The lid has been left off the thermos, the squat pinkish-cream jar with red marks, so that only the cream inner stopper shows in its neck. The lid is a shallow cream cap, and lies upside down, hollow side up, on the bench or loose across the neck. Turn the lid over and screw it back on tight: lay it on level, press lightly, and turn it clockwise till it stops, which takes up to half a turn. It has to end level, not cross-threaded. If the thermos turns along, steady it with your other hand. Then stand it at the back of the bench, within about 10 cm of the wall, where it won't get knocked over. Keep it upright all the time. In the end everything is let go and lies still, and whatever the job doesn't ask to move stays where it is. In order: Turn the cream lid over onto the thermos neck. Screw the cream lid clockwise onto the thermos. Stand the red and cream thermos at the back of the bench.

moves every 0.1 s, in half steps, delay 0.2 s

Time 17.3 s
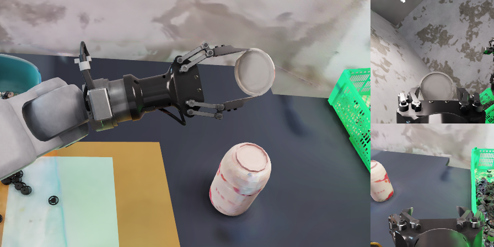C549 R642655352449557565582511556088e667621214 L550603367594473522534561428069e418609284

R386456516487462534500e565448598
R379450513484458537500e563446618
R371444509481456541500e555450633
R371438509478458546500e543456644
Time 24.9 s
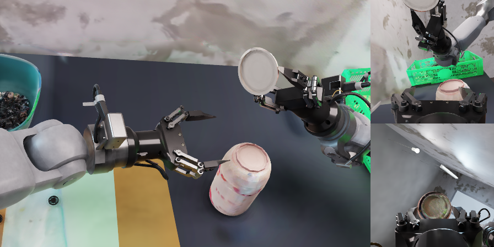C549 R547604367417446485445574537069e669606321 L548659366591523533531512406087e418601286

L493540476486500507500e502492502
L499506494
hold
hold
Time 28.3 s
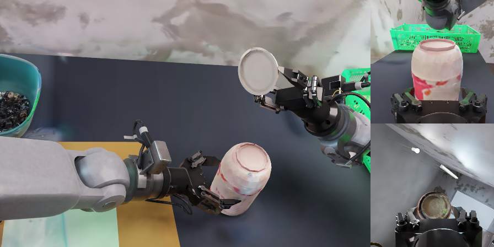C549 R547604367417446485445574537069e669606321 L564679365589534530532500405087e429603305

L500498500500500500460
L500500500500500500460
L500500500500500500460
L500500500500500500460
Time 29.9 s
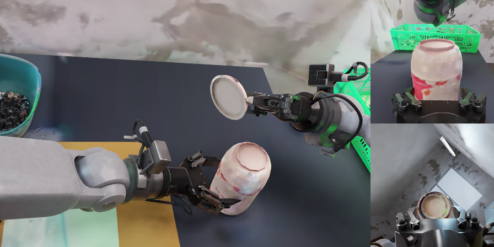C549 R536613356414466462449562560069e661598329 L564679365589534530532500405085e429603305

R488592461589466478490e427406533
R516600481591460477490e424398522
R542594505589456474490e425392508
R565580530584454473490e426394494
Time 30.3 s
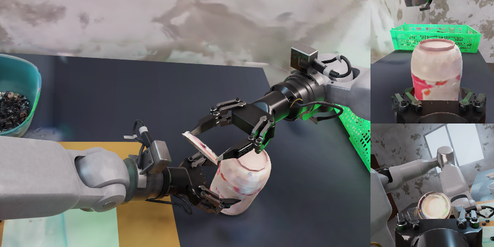C549 R532634345427520435438522576069e646578337 L564679365589534530532500405085e429603305

R583564551576452471490e430400485
R592542565566454469490e433408477
R591520571555460471490e443420471
R582504567544468475490e453434471
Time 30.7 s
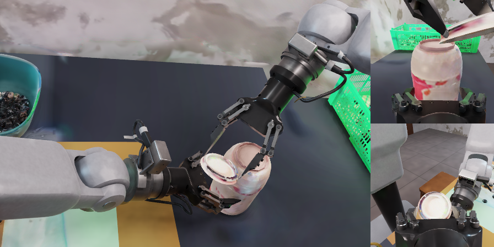C549 R546648351455564437419500558069e633561336 L564679365589534530532500405085e429603305

R564494553533476480490e466452476
R538492531519486488490e479472485
R514496511507494495490e491490494
hold
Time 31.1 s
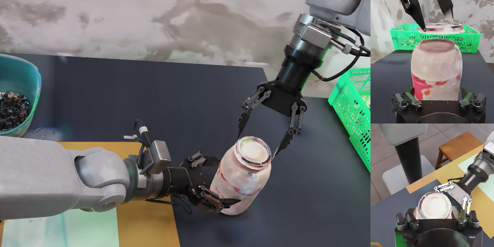C549 R562649363479585452408500539069e625549331 L564679365589534530532500405085e429603305

hold
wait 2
R500508502e497504505
R501522506e496510511
R503526507e497512512
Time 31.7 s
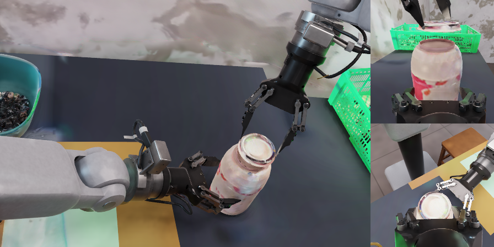C549 R563649364481586453407500538069e624548331 L564679365589534530532500405085e429603305

R502514502e498508508
hold
hold
hold
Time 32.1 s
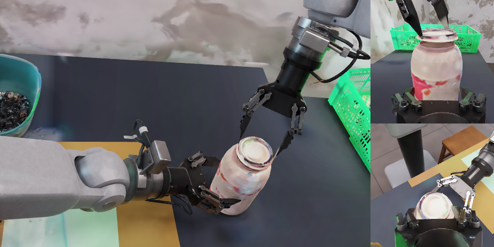C549 R563652365481586453407500538069e623549332 L564679365589534530532500405085e429603305

hold
R498502500
R498504502
R498506500
R498506500e521520509
R500506500e525524509
R498506498
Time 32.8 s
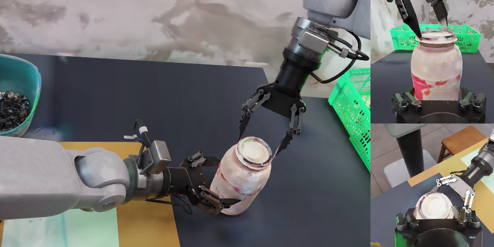C549 R563653365481587454407500538069e624550333 L564679365589534530532500405085e429603305

R498506498
R500506498
R500508498
R500508498e513516507
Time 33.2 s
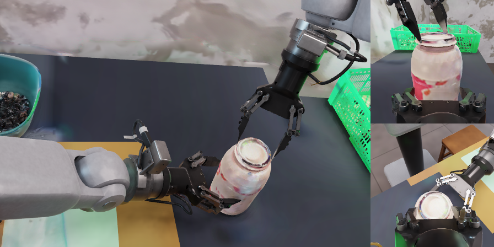C549 R563654366481587454407500538069e627553334 L564679365589534530532500405085e429603305

R500510498e515518507
R500500500
R500500500
hold
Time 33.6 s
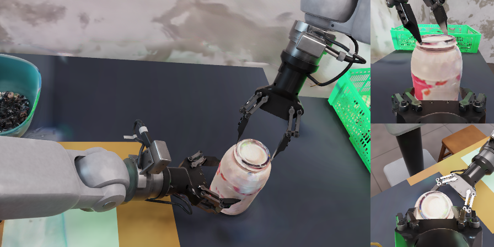C549 R563655365481586453407500538069e628554334 L563679365589534530532500405085e429603305

hold
hold
R500500500500516500490
R498502500500532500490
R498504498500538502490
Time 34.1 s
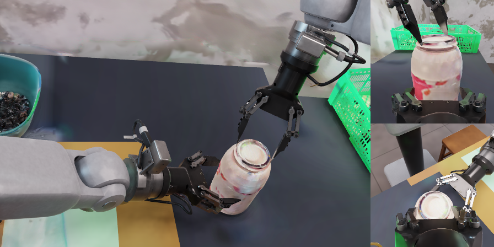C549 R563655365481586454408500540069e629554334 L563679365589534530532500405085e429603305

R501506494500536500490
R504508493498536500490
R502506490498536500490
R504506493498538500490
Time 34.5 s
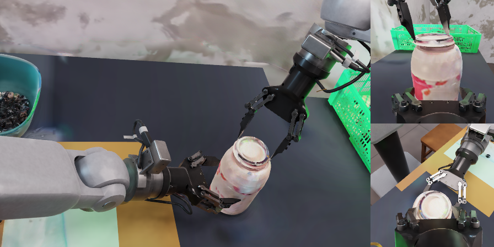C549 R562654367467587462424499565069e636551328 L563679365589534530532500405085e429603305

R506508491498538500490
R506508491498536500490
R506508491498536500490e520482465
R504508493498536500490e518482465
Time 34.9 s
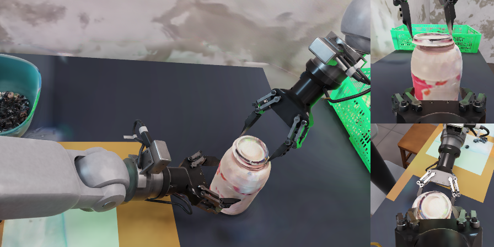C549 R562654367457586473445499583069e642549321 L563679365589534530532500405085e429603305

R508508491498536498490
R506508491498538498490
R504508491498538500490
R504508489498536500490
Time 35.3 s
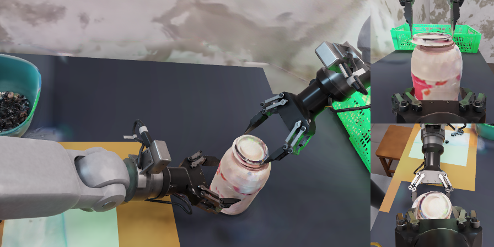C549 R562654367452586484466499594069e646546315 L563679365589534530532500405085e429603305

R506508489496536499490
R504508489496536499490
R504508491498536498490
R504508491498536498490
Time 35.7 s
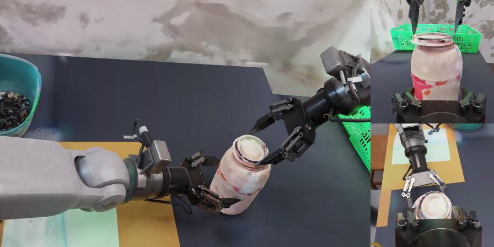C549 R562654368449586497493499600069e651545308 L563679365589534530532500405085e429603305

R504510491498536500490
R504510491498536500490
R504510489498536498490
R505510487498536498490e487474475
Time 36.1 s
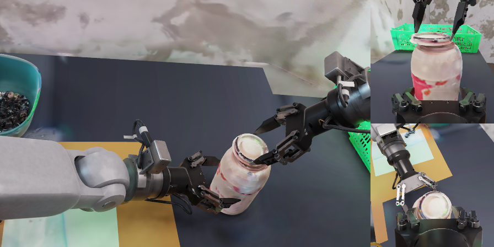C549 R562654368450586511521499598069e654544302 L563679365589534530532500405085e429603305

R505510487498536500490e474466476
R507510487497536497490
R504510489497536497490
R503510488498534498490
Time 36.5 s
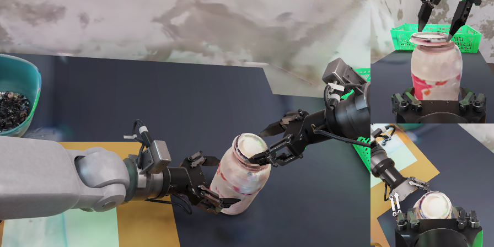C549 R563654368455586526550500586069e652539297 L563679365589534530532500405085e429603305

R503510486498534498490e453462488
R503510486498534500490e445458488
R506510491498536498490
R506510491497536497490
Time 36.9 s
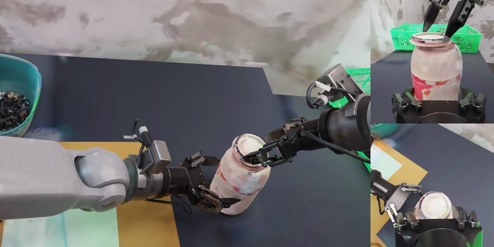C549 R563654368463585537571500570069e645533295 L563679365589534530532500405085e429603305

R503508488498534498490
R502506490498534498490
R500508490498534498490
R499508494498536500490e591596589
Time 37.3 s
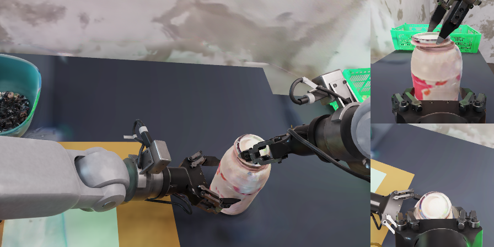C549 R564654368473586544586501551069e639530296 L563679365589534530532500405085e429603305

R502508492498536500490e682730664
R499510487495540503490e658786679
R504508489495546503490e574746649
R508506490495550505490e514684614
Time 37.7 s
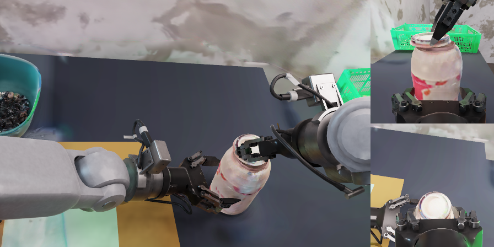C549 R563655368487585551596498528069e649550314 L563679365589534530532500405085e429603305

R502508490495546505490e473602578
R496510491495538503490
R499510496502534502490
R500508498502518502490
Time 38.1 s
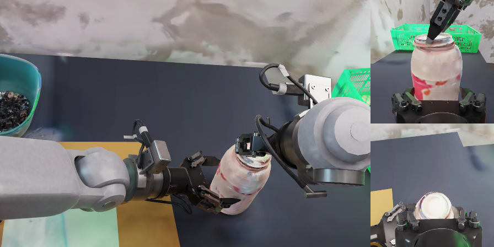C549 R564655367502586551600501495069e652576332 L563679365589534530532500405085e429603305

R500508498
R503508497
R503508495
R501508494
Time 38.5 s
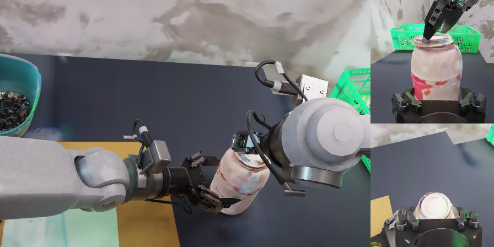C549 R564655367505585553599502487069e648575335 L563679365589534530532500405085e429603305

R500500500500500500490
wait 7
R500502500500500500514
R500500500500500500513
R500500500500500500511
hold
hold
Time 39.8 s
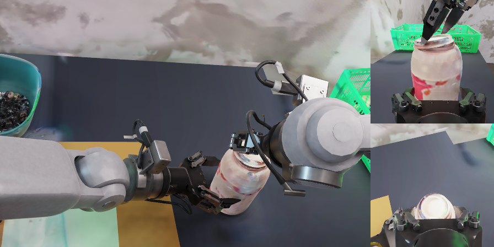C549 R564655367505585553599502487080e648575335 L563679365589534530532500405085e429603305

hold
hold
R500500500500486500500
R498500500500472500500
R502500498500468500500
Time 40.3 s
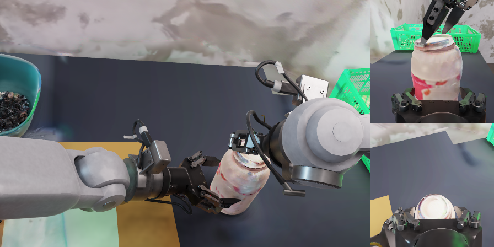C549 R564655367503585553600502491080e650576333 L563679365589534530532500405085e429603305

R502500498500466500500e550498456
R502502498500466500500e549496451
R504500499500468500500
R503502497500468500500
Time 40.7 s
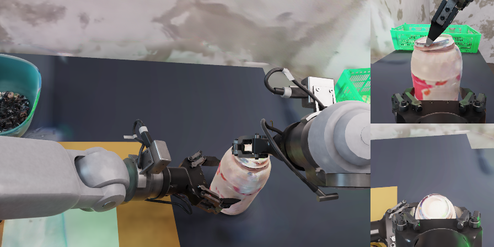C549 R563655367489585552599502517080e660578326 L563679365589534530532500405085e429603305

R502500498500468500500
R502502498500468500500
R504502501500468500500
R504502499498468500500e532510458
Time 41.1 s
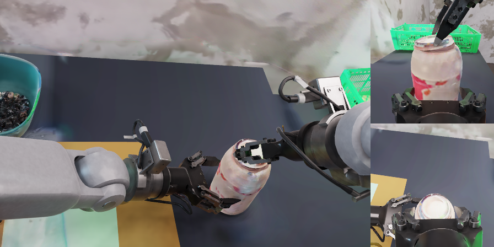C549 R563654367478585548593502537080e668581318 L563679365589534530532500405085e429603305

R504502501498468500500e527504461
R505498505500468500500
R505500505500470500500
R510498508500484498460
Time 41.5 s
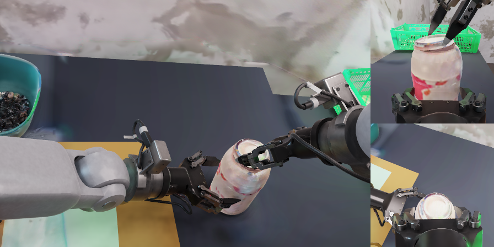C549 R562655366465585539578503562080e673580310 L563679365589534530532500405085e429603305

R513500507500498498460e495468485
R505500503500502500460
R497502493500500500460
R499504496500498500460
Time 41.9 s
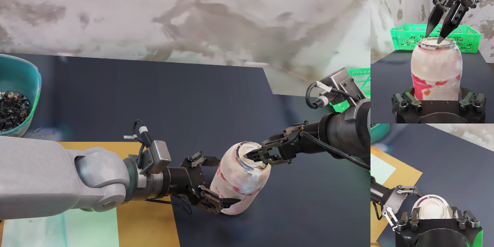C549 R564654368463585538574502567047e673571304 L563679365589534530532500405085e429603305

R499504496498498500472
R500500500500500500489
hold
hold
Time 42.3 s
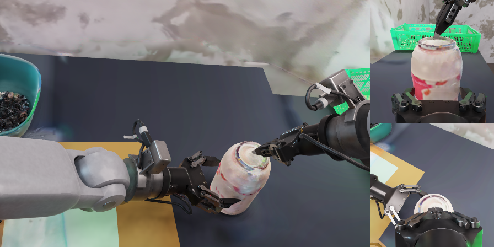C549 R563655367462585537573503568000e673571304 L563679365589534530532500405085e429603305

hold
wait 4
R500500500500516500500
R500504500500530500500
R498508498498532498500
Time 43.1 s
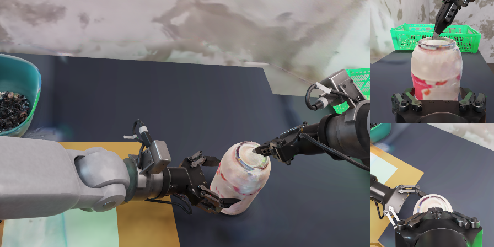C549 R564654368464584540577503564000e671568305 L563679365589534530532500405085e429603305

R498508500498534498500e446432523
R498504500500534498500e442436524
R503506497500534498500
R501506496498534498500
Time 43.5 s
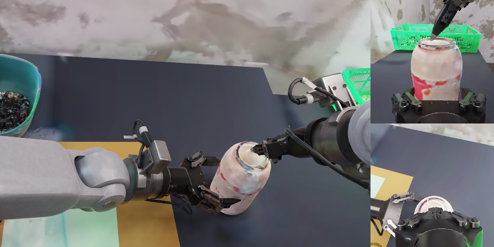C549 R563655368476585547591503542000e663560310 L563679365589534530532500405085e429603305

R499506496498532498500
R499506496498532500500e491580578
R499508496498534500500e497610589
R493508496497536503500
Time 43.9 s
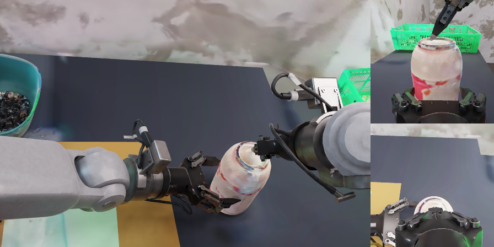C549 R564655368490584553598501518000e654559319 L563679365589534530532500405085e429603305

R493508494498534502500
R493508494496534501500
R495508495496534501500
R495508495496518501500
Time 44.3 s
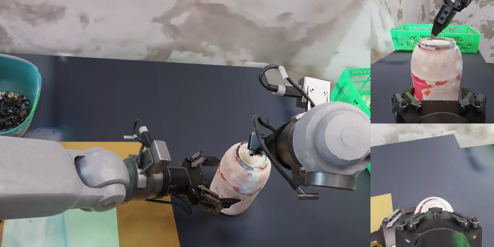C549 R564655368501584554600502494000e651572331 L563679365589534530532500405085e429603305

R495506495
R497506495
R499506494
R500500500500500500500
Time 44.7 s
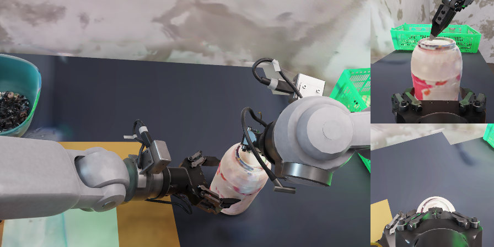C549 R564655368507585553598503483000e647574336 L563679365589534530532500405085e429603305

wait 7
R500494498498484500500
R500488498498468500500
R502486498498464500540
R500486500498464500540
R500490502498464500540
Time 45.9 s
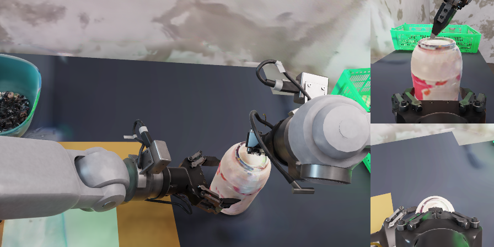C549 R564654368498586552600502501006e653576331 L563679365589534530532500405085e429603305

R500492502500464500540e547500455
R502494502500462498540e543498454
R505496503500464498537
R503498503500464500522
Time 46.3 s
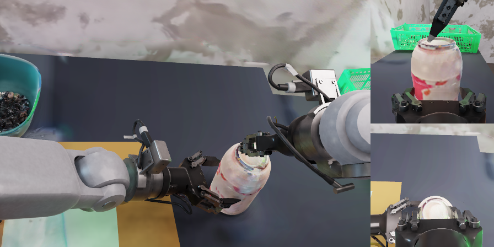C549 R563653368485586548596501529066e663578323 L563679365589534530532500405085e429603305

R503498503500464500509
R505500503500466500500
R505498505502466500500e517444442
R503496505502464500500e488358424
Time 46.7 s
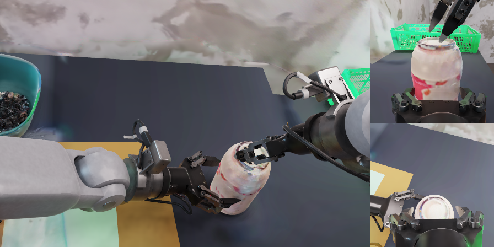C549 R563654367473587541584500554087e669577314 L563679365589534530532500405085e429603305

R513494507502462498500e471348424
R521494509503464497500e475392437
R520496510501464496500
R512496509500464498500
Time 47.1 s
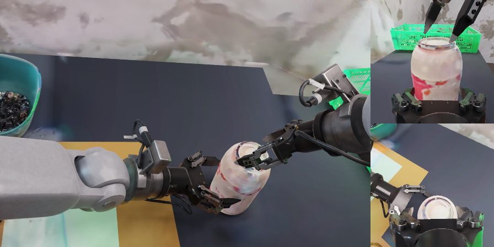C549 R562654366461586532566501576087e668562304 L563679365589534530532500405085e429603305

R508498510502466500500
R505498507502466500500
R503500507500466500500e473464502
R502496509500466500500e458444503
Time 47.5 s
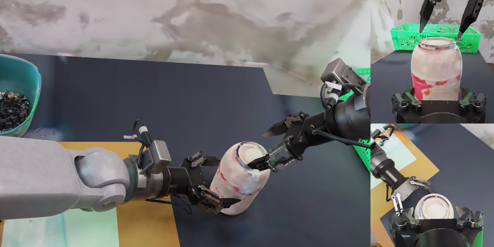C549 R563653366455587522545501589087e667557301 L563679365589534530532500405085e429603305

R510498512502464498500
R508498512502464500500
R504500509500466500500e465476521
R502500509502466498500e462474525
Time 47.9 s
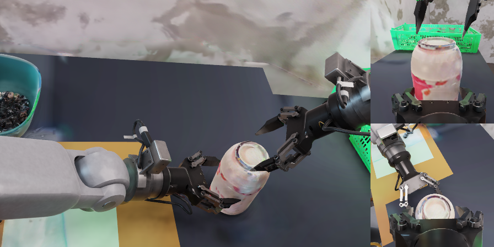C549 R562653366450586507515501599087e661551304 L563679365589534530532500405085e429603305

R506500510502464498500
R504500509500464500500
R502498511502464500500
R500500510502464500500
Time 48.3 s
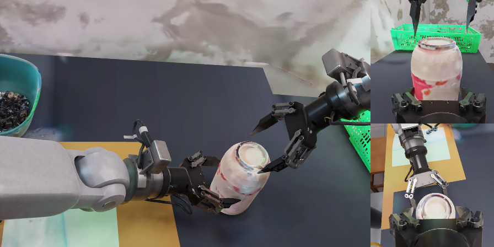C549 R563654365450586493489502599087e655549309 L563679365589534530532500405085e429603305

R500502508502464500500
R500502508502464500500
R500502508502462500500
R500502510502462500500
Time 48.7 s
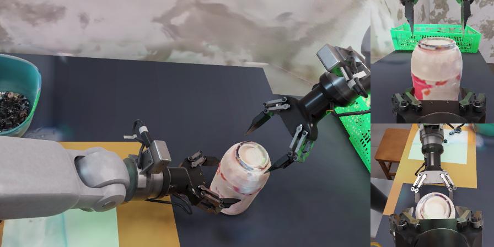C549 R563654365453586479462502592087e650550317 L563679365589534530532500405085e429603305

R498502510502464500500
R498502508502464500500
R498502508502462500500
R498502508502464500500
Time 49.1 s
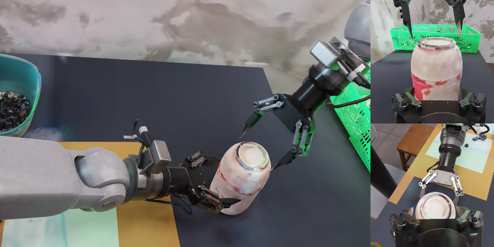C549 R563655365460586469441501580087e644552323 L563679365589534530532500405085e429603305

R498502508502464500500e455500529
R498502508502462500500e453500529
R500504508502464498500
R500504508502464500500
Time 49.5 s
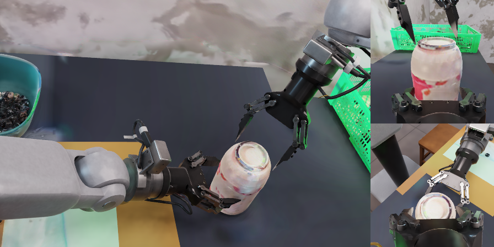C549 R563655364469586459421501561087e636553330 L563679365589534530532500405085e429603305

R499502506502462500500
R499502506502478500500
R495500505
R499498506
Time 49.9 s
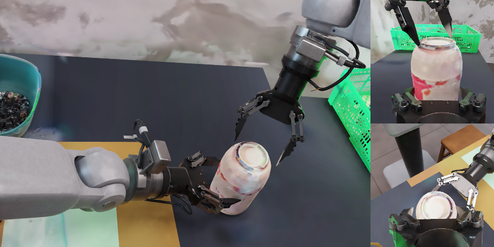C549 R563656364481586453408501539087e630555335 L563679365589534530532500405085e429603305

R499498504
R499498504
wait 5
R498500502500500500460
R498500502500500500460
